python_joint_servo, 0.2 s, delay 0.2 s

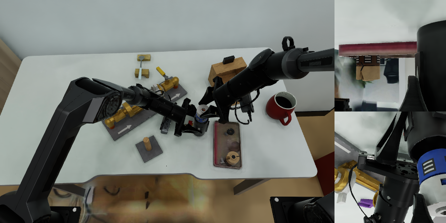R joints 13 109 -54 53 43 61, 301 -104 169, 2 55 -83, -100 2 -1, 40. L joints -29 157 -95 -85 58 -34, 304 -100 51, -26 -84 -47, 95 -30 0, 50. Camera -10 0 728, 48 2 -87, -3 -100 -3
right.servo_j([0.230, 1.907, -0.945, 0.917, 0.750, 1.062])
right.gripper.move(0.040)
left.servo_j([-0.505, 2.732, -1.658, -1.490, 1.017, -0.596])
left.gripper.move(0.050)

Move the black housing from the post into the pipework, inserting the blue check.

right.servo_j([0.230, 1.913, -0.942, 0.928, 0.737, 1.052])
right.gripper.move(0.000)
left.gripper.move(0.009)
